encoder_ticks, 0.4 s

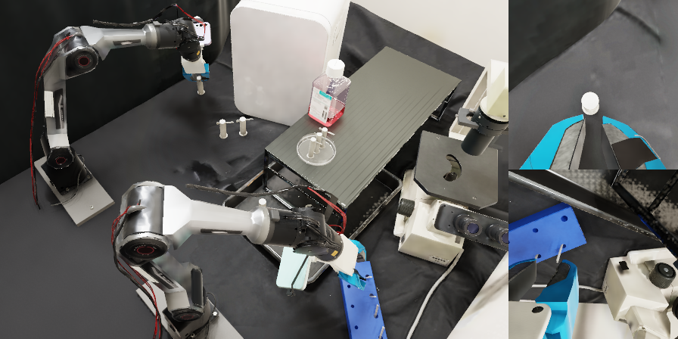R joints -38 78 -50 12 37 -25, 308 -475 94, 48 -21 -85, 82 46 35, 28. L joints -12 112 -92 32 62 61, 486 289 85, 37 39 -84, 74 -67 1, 13. Camera -108 -562 904, 44 44 -79, 71 -71 0
1620,2940,1480,2181,2470,1766,28,1909,3327,1000,2414,2755,2746,13

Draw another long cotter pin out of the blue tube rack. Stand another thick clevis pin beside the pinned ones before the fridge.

1605,2973,1475,2201,2433,1715,29,1909,3327,1000,2414,2755,2746,14
